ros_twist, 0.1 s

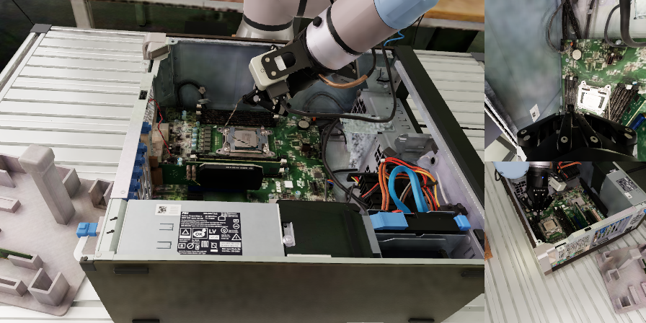R 288 -45 89, -33 -49 -80, 92 1 -39, 1. Camera 810 -105 492, -67 7 -73, 2 100 8

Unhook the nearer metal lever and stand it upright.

twist: {linear: {x: -0.002, y: -0.030, z: 0.010}, angular: {x: 0.00, y: 0.00, z: 0.00}}
gripper: {position: 0.000}
